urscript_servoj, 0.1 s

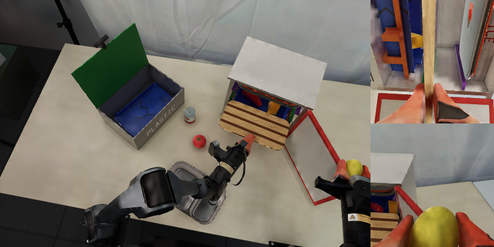R joints -7 32 -43 9 34 -9, 217 -327 358, 94 -16 -29, -16 -99 2, 41. L joints -65 126 -63 -39 -60 -72, 347 -124 141, 87 -50 -4, 4 -1 100, 7. Camera -19 33 970, 42 7 -90, 17 -99 0
servoj([-0.1248, 0.5537, -0.7533, 0.1564, 0.6003, -0.1632]) # right
rq_move(149) # right
servoj([-1.1427, 2.1927, -1.1059, -0.6780, -1.0465, -1.2511]) # left
rq_move(237) # left

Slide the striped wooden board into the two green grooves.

rq_move(161) # right
servoj([-1.1177, 2.2307, -1.1499, -0.6596, -1.0253, -1.2594]) # left
rq_move(255) # left
